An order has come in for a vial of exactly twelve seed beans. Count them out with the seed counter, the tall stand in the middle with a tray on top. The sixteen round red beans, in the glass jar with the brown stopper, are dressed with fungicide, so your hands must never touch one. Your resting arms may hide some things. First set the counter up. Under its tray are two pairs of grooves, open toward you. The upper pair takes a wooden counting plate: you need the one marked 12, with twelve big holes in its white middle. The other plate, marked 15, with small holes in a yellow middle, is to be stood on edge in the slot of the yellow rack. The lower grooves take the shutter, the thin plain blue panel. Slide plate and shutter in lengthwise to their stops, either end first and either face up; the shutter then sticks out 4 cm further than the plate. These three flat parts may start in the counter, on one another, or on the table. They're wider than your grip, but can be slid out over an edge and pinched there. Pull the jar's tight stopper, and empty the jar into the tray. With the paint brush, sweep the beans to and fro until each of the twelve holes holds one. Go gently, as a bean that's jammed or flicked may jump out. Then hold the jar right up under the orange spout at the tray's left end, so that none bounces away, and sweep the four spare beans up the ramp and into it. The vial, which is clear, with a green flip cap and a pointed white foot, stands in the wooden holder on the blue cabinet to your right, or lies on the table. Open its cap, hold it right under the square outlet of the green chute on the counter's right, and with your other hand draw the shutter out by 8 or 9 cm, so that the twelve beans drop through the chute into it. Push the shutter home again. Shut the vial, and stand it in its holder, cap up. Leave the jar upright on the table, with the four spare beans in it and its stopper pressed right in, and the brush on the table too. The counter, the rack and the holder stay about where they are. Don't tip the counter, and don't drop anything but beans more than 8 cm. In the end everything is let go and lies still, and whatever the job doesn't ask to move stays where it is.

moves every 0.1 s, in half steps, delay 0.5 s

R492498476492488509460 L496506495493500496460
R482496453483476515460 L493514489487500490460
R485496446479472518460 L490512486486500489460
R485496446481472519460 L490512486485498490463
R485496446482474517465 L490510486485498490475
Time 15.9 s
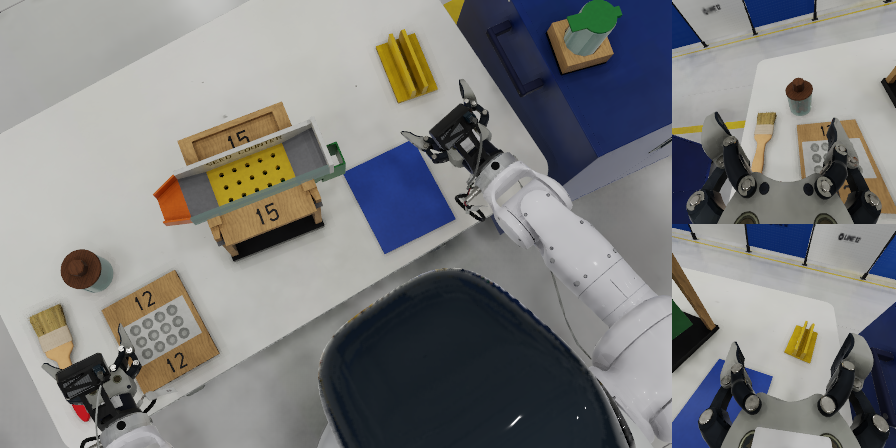C578 R542784367439517578575479563116e628757254 L413787266451527583587514548116e479755149

R483496447482474517479 L491510487485500490488
R486498451482476517493 L489510488485500490500
R487498457483478515500 L487510490486500489500
R488498459485480512500 L487508490487498490500
R487498464488482511500 L487508490486498492500
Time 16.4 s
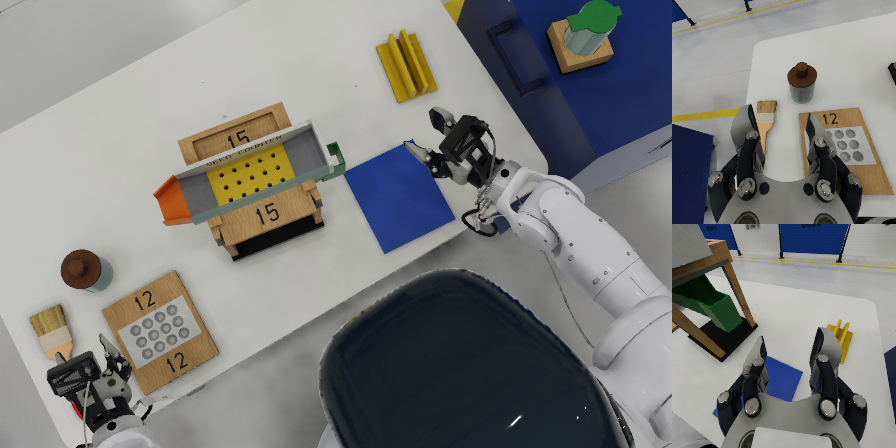C578 R536784353420517557559503581046e633755253 L411791263453543577588511547050e477754148

R486500465488482511500 L490510489486500492500
R485498467488484511500 L489508488486500492500
R483494466488486511500 L487510487485498490500
R481492462485488512500 L487510490485498490500
R479492461484490511500 L487510490487500490500
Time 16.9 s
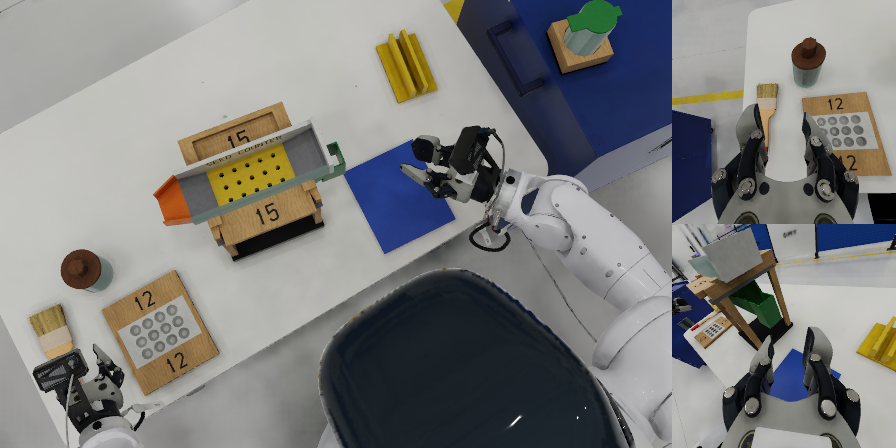C578 R531783342408512538539522589040e636753255 L408795260458558570588508546048e473752148

R479492461484490511500 L489512488487500490500
R476492455479492511500 L485512486485498490500
R474492451475498510500e506496490 L486510489485498490500
R471490444469502511500e507494478 L489512491486500492500
R470490439467502512500 L490514489487500490500
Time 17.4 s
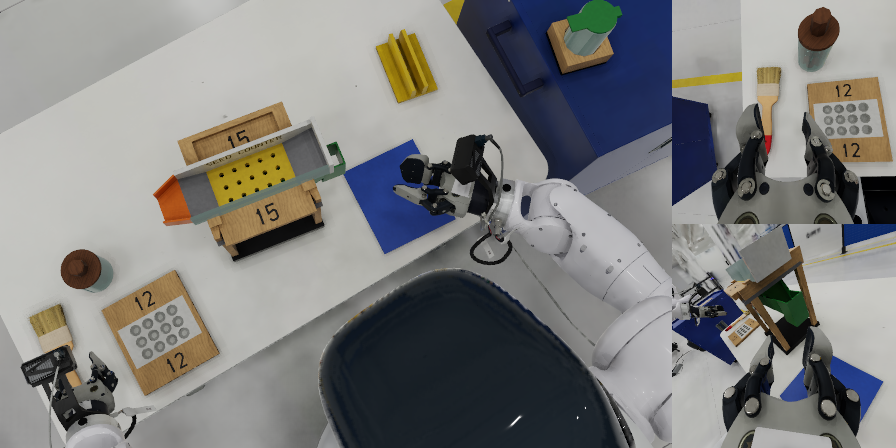C578 R526782333403505526526537589040e636752256 L406798258464570562589506546048e468752150

R467488439465504511500 L491514487486500489500
R466488441463506510500 L489512488485500490500
R462486451462506512500 L489514488485500490500
R460486458462506512500 L489514488485498490500
R454484471462506512500 L489514488484498488500
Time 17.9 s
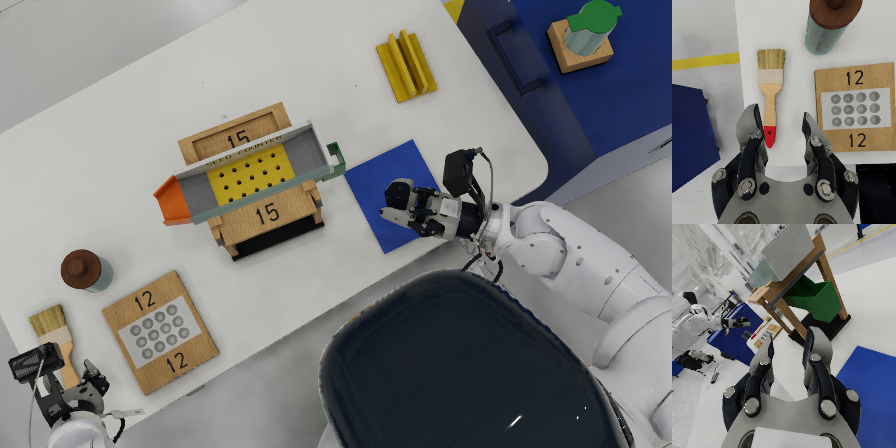C578 R520781321403501524519560578040e636752252 L403801255470580552589503546048e462751153

R448482477461506513500 L490514489484500488500
R444480491463506514500 L489512488485500490500
R441480501463506514500 L489514488485498490500
R443480509465506514500 L489514488486498489500
R443482512468506513500 L489512491487500490500
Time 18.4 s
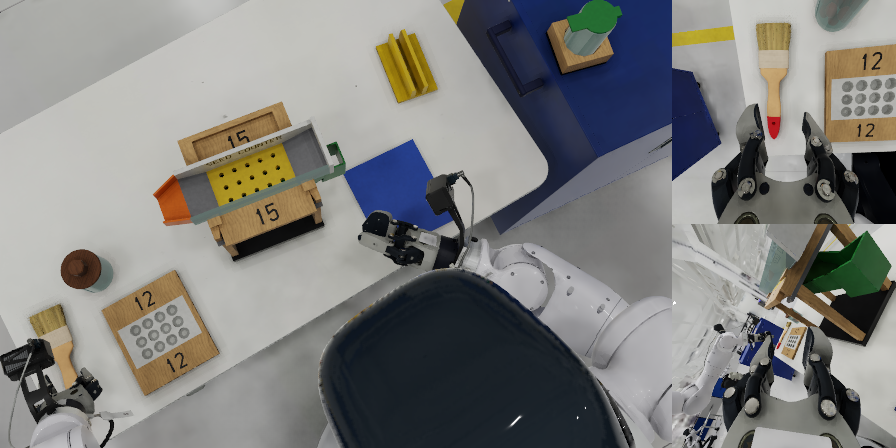C578 R510780310404501530517584552040e632754244 L401805252479589539588500547048e457750158

R449484513472504511500 L491510492488500493500
R455486512475504510500 L493510493490500494500
R465488511481504507500 L494506494492500495500e476482508
R471490508485502505500 L494504494493498496500e475480503
R481494504491502504500 L493504493
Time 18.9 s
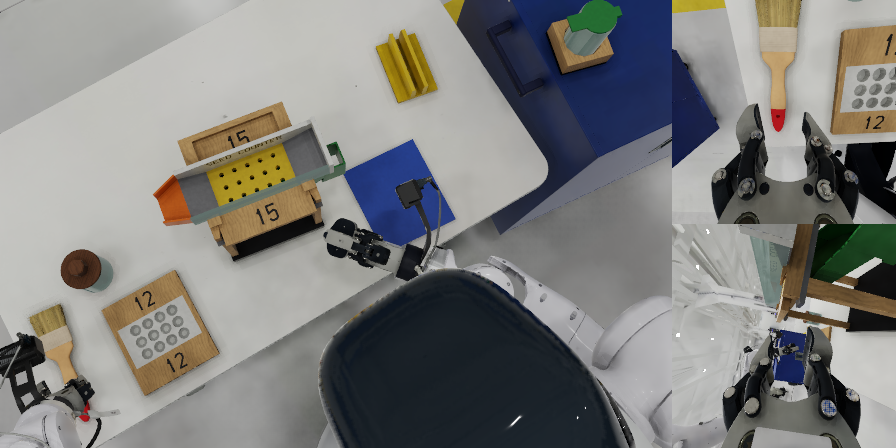C578 R496777309406501535509598520040e622759240 L398808249487595527588498547048e451749163

R486496503493500503500 L498504496497500498500
R494498501
R497498501
hold
hold
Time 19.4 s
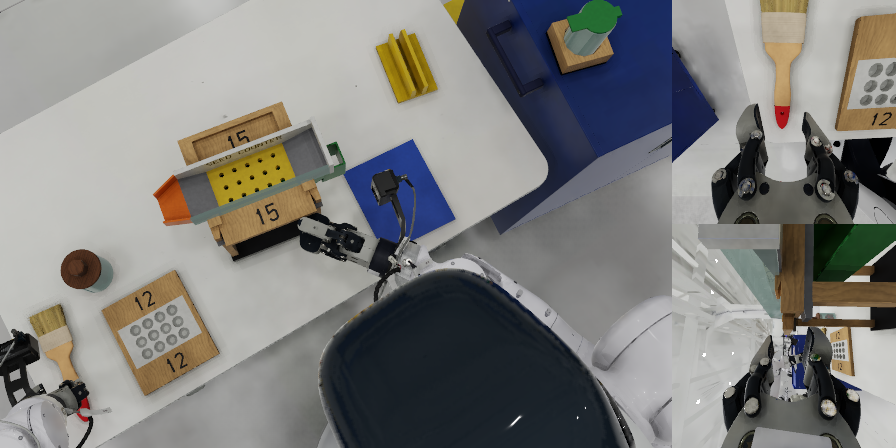C578 R488775311407501538503600504040e613763240 L397810248491597521588498548048e447746166

R482498510 L498518499
R463498517502502501500 L498534499
R454498521 L501544498
R454500521 L503544499
R473498514500500500461 L500544500501502498500
R490498505500500500461 L500544500e497502512
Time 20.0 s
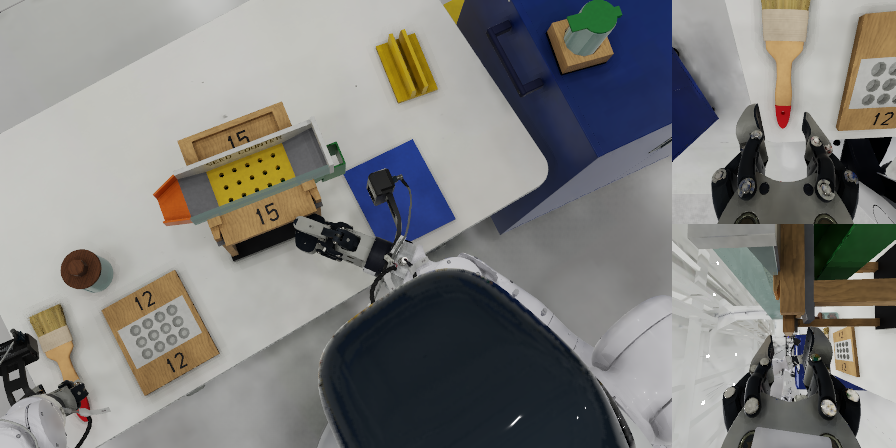C578 R487775312407502537503600502040e610763241 L396811248492598520588498548048e447746167

R497500501500502500475 L500526500499500497460
R498500499500502500490 L501508498498500499460
R500500500500500500490 L497498501500500500464
R500500500500500500490 L500500500500500500473
L500500500500500500473
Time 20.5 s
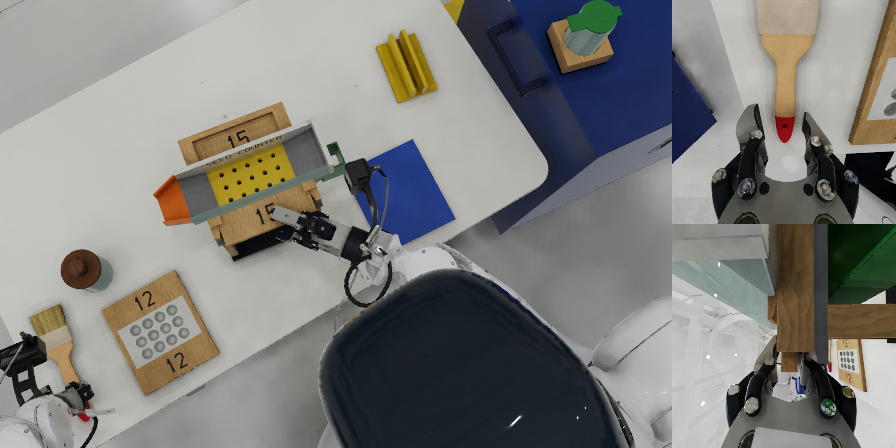C578 R479775315407501538502600503012e603766244 L396822247493598521588497547048e447748169

L499500502500500500473
hold
hold
hold
hold
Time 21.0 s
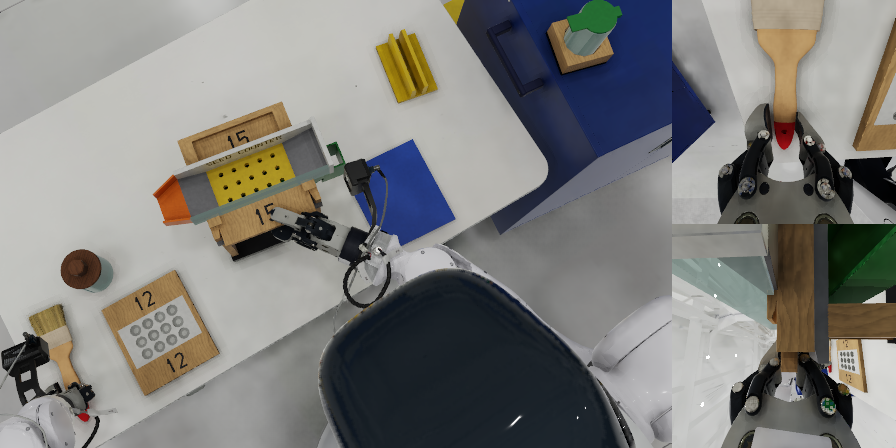C578 R478775315408501538502600503012e603766244 L396823247494598520588496547027e447748170

L500480500
L500464500
L497460501
L498478499
L498482499
L498480499
L497480501
L498482499
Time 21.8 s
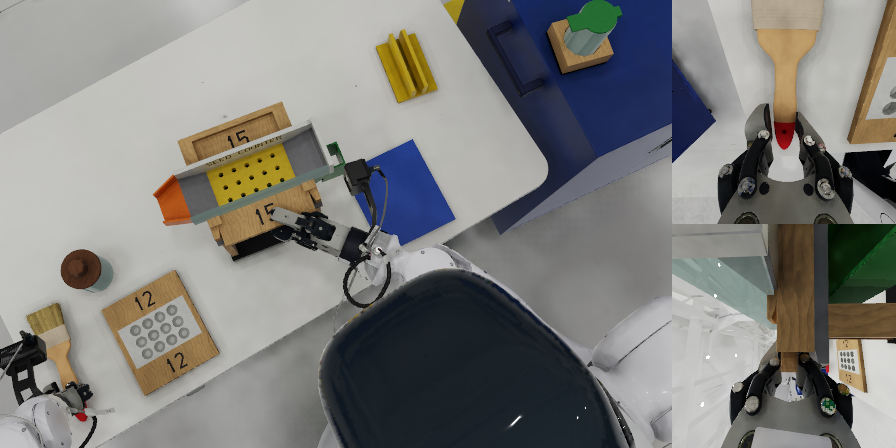C578 R478775315408501538502600503012e603766244 L396818248494598520588496547027e446747169

L498484499e490484486
L498484499e487482487
L498484499
L499488502
L499494502
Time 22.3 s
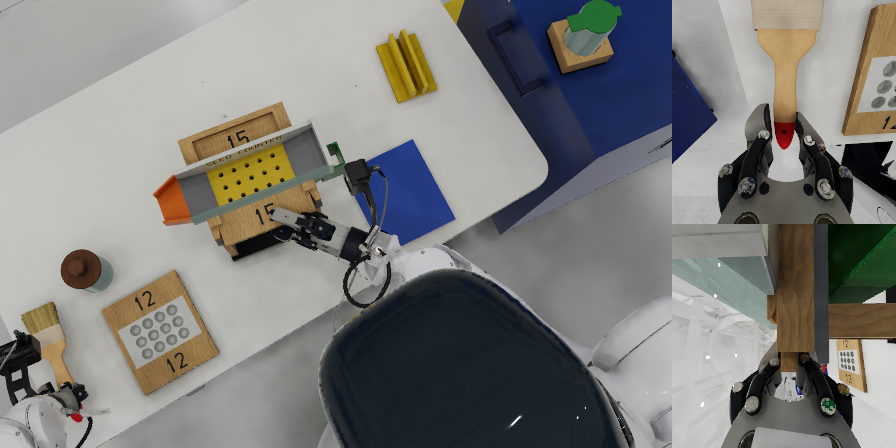C578 R478775315408501538502600503012e603766244 L396814247494598520588496547027e445745167

hold
hold
hold
R507500485 L526498500502508501490
R512498470501500503490 L553498498501518503490
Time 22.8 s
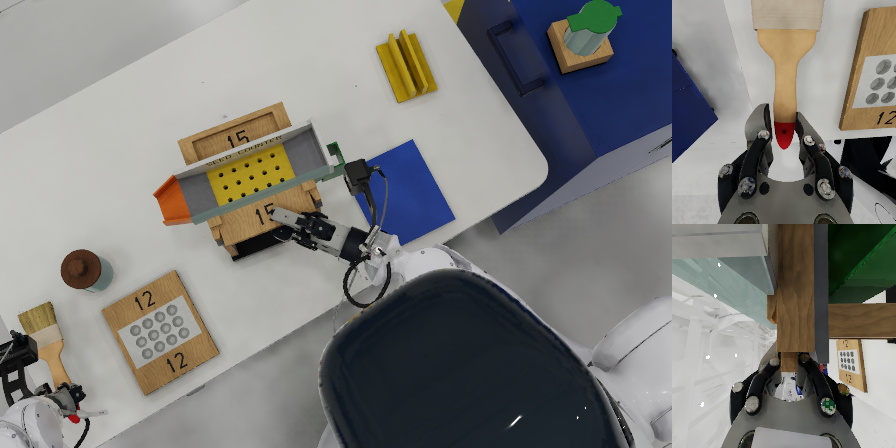C578 R478775315408501538502600503012e604765243 L396811247494598520588496547027e444743165

R521500444 L569502496499524502490
R527500430 L569502496497524501490
R530500422 L569502496497524501490
R532500423 L570502494497524501490e497478470
R532500423 L569502496497524501490e494478472
R530500422 L567502499499524502490
R535500425500494500490 L566502504500522500490
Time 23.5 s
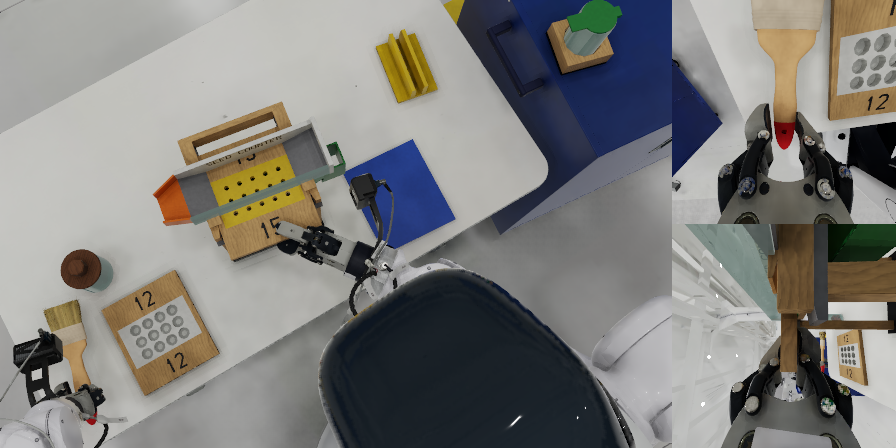C578 R482775306408500539501600503012e608763238 L408810247495598520594497534027e445742160

R540500428500490500490 L566502504498524499490
R553500441500480500490 L564502511497524501490
R562500449498470499490 L563504516499522502490
R578506473505472492490 L563502523500524500490
R586506487512476489490 L561502526501524498490e492504516
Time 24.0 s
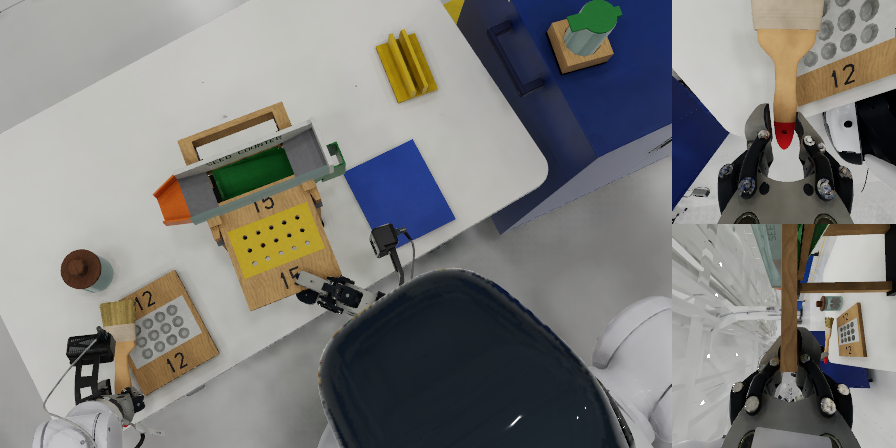C578 R490775288407500538501600503012e620756229 L425810246498598520599498515027e446739155

R596510508519486481490 L558500532501522498490e491506522
R603516524524492473490 L554500534500522500490
R603518536526494469490 L556500539500524500490
R601518542526496469490 L556502542500524500490
R591518559525498468490e546430521 L554502546500522500490
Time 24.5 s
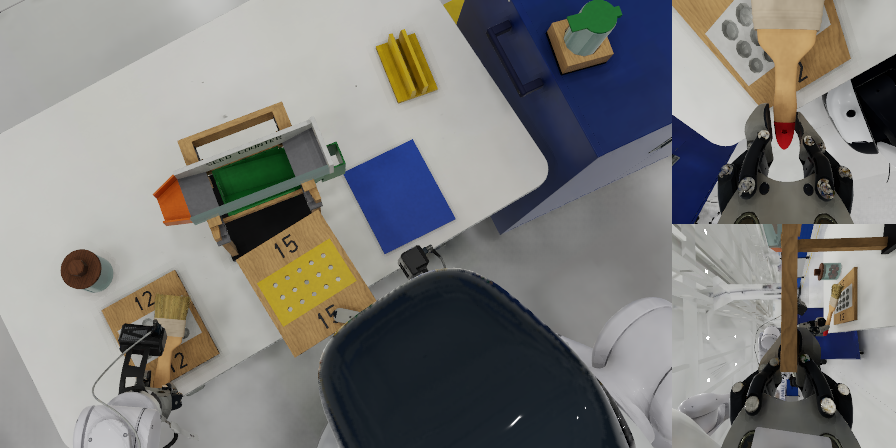C578 R506776277402504518505600506012e638745232 L441811249502598519600499494027e446741156

R580516571524498470490 L551502546501522498490e495514546
R559512579523500474490 L551502543501522498490e491508544
R543510579519500477490 L546502540500522500490
R531508586517502480490 L548502540500522500490
R525508596517502480490 L548502540500522500490
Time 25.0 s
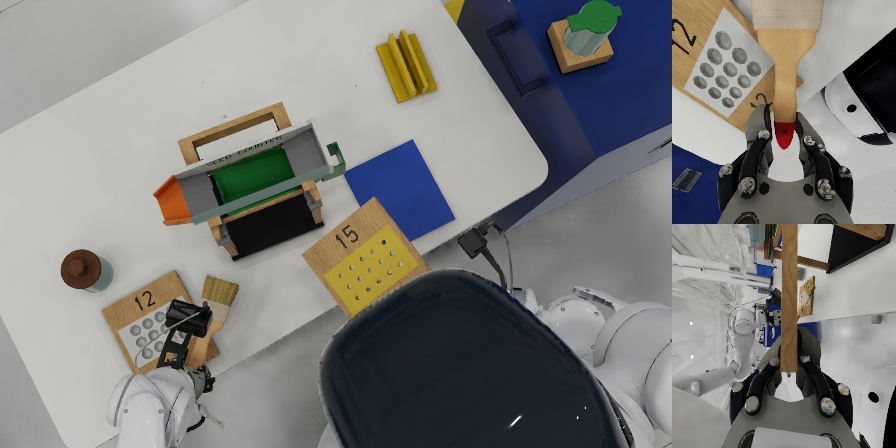C578 R532782287405526516530591527012e654728240 L454812256505598517597499474027e446745164

R519508606517504480490 L549502538501522498490e496504545
R513504614517504480490 L550502536503522499490e491500544
R511504618517504480490 L547500534502524501490
R509502621520504479490 L551500532500524500490
R508504616518504478490 L546500531500524500490
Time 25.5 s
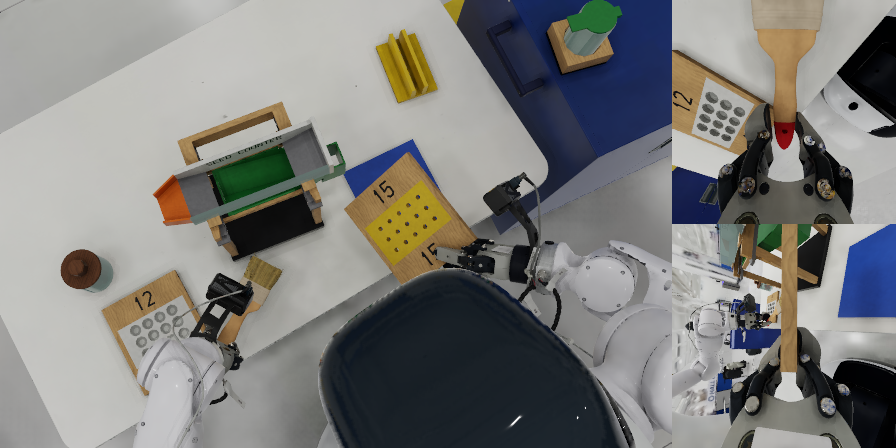C578 R544785308413543523549577540012e658723249 L466812265509598516590499456027e446748175

R507504610517504480490 L547502530501524498490e497496543
R502506603515504479490e478514566 L544502528503522499490e493492541
R501506597515506479490e474514564 L542502524502522501490
R495504596517508477490 L537508521500518500490
R493506597517510473490 L533512518501516498490
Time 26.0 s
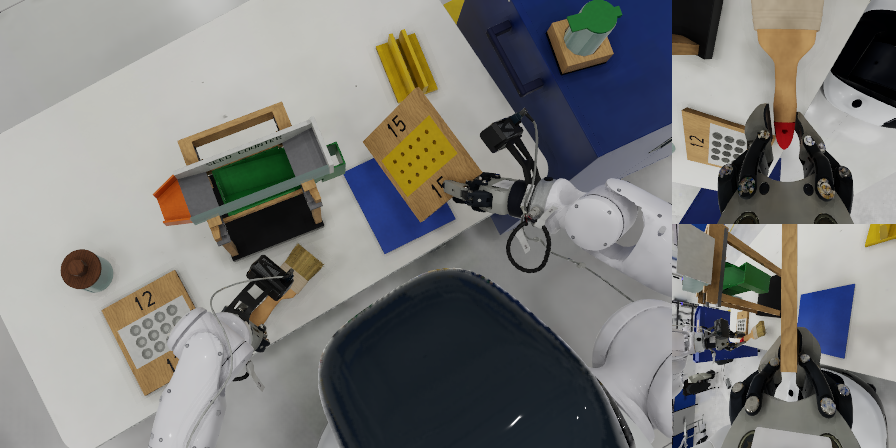C578 R549788337424556534565560547012e655727264 L478812272512598514579499438027e446749185

R486506590518510471490 L522520514501512498490
R481506587518512471490 L515526507500506500490e498496518
R474506571514512473490 L508526503e494494513
R471506557513512475490 L502524501
R472504549512512477490 L500522500
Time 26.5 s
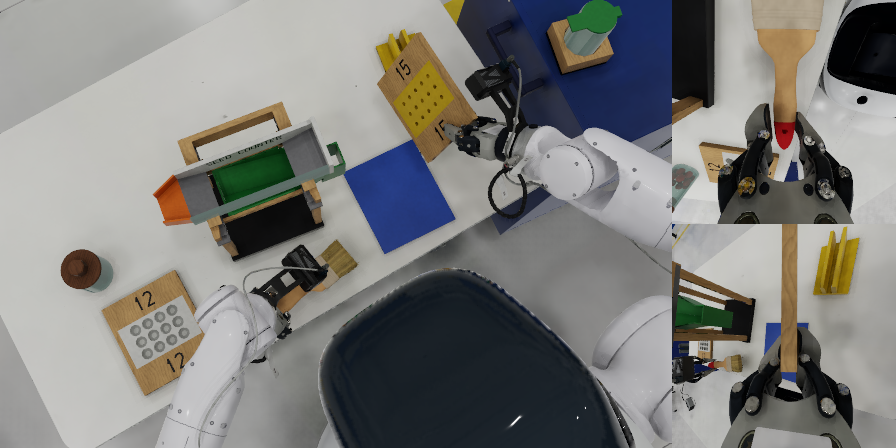C578 R551791362441566547579537548012e648731281 L487814276515598513567500426027e447749194

R474504542510510480490 L503518499
R479500534507508485490 L504516500
R483500527507506488490 L504514498
R490498520505504492490 L504510498
R493498512 L504508498
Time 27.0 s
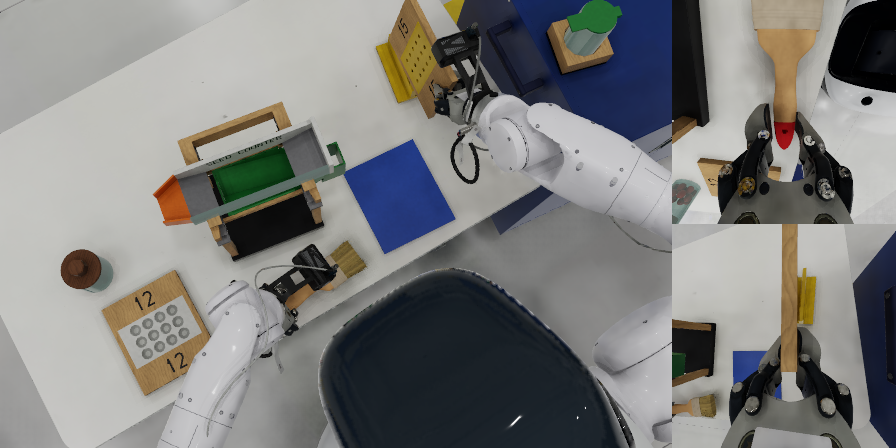C578 R548794379466571561591509541012e636737294 L488819278515598513565500424027e447749196

R497496508e490510496 L506504499
R500496504e494510494 L506502499
R499496502 L504502498
R501496503 L504502498
R500496504
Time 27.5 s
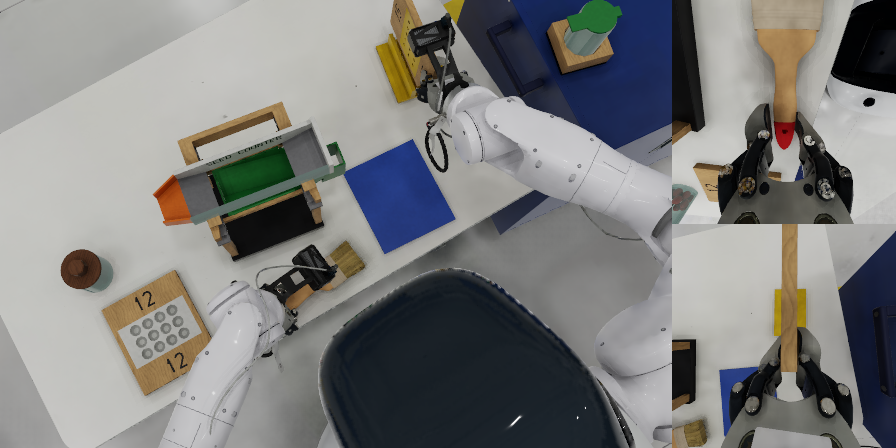C578 R545795384476572565593498537012e627740299 L488821278515598513565500424027e448750197

R498496503
R499496502
hold
hold
hold
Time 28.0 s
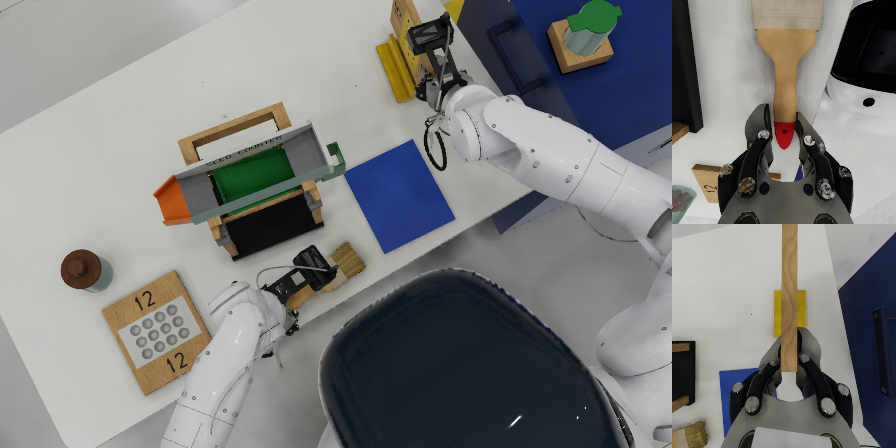C578 R545795384476572565593498537012e626741298 L488822278515598513565500424027e448750197

hold
R499502502 L500500500500502500521
R498502503501500498490 L500500500500502500521
R498512503 L492470502500498500540
R499524502 L486442500503494499540
R500522500 L484448507504496500535
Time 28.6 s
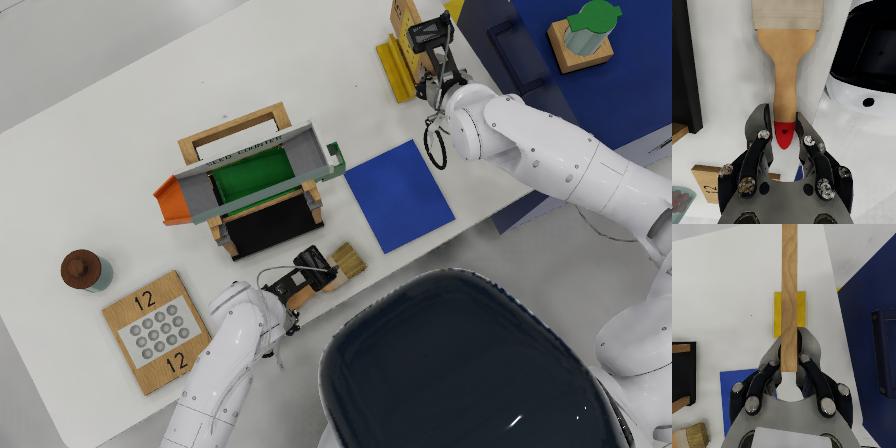C578 R545794385476571566593498537012e626741298 L488822277516598513565500424027e448750197

R501524498 L460478503506486501518
R500528500 L434494499507476500506
R501526498e491518485 L439498495506478499500
R502526497e491520485 L442500495506478499500
R501528498 L437502496508476498500
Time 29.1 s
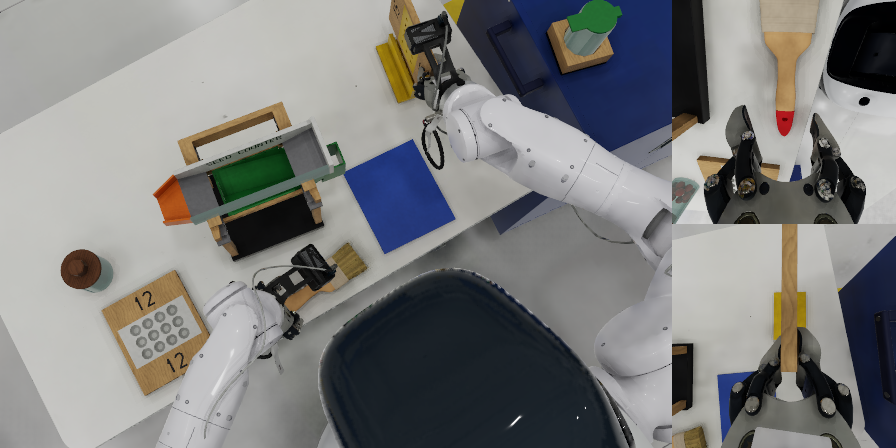C578 R545797385476571566593497536012e625743298 L488815277516598514566500425083e446748194

R501530498 L427504492507474500500
R501518498 L426502489506476499500
R499508497 L424502490506478499500
L418502489504476500500
L444502491502484501500
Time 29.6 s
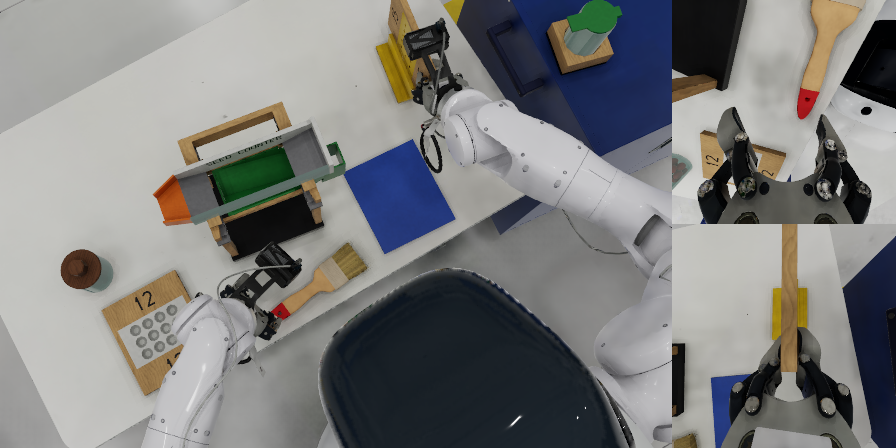C578 R545803386476571566593497537012e623746296 L474814278514596523580503440089e443746188

L445502489503484499500
L435500490506482499500
L430502487503482502500
L432500488503482499500
L429498489504482498500
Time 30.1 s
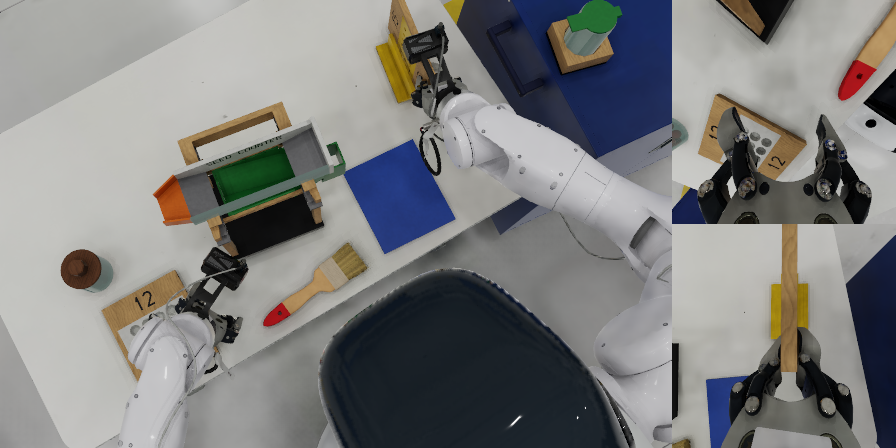C578 R545805385476571566593497537012e622747295 L457815277509595530590505456089e440743180

L420498485504480500500
L421500486504480500500
L421500486503480499500
L425500488503480499500
L424498493504478500500
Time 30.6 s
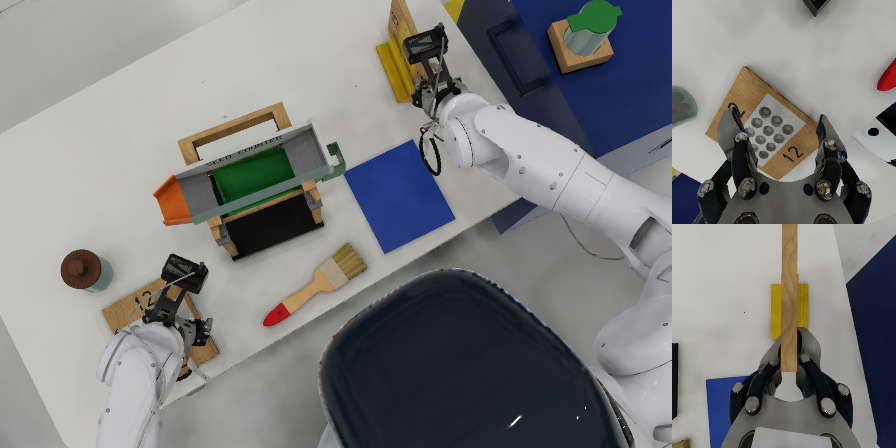C578 R545805385476571566593497537012e622747295 L443815276506594535595505470089e438741176

L420496495504476500500
L441496496503484499500
Re497508493 L442496506504480500500
Re495508492 L435496514506472499500
L445496513504478500500
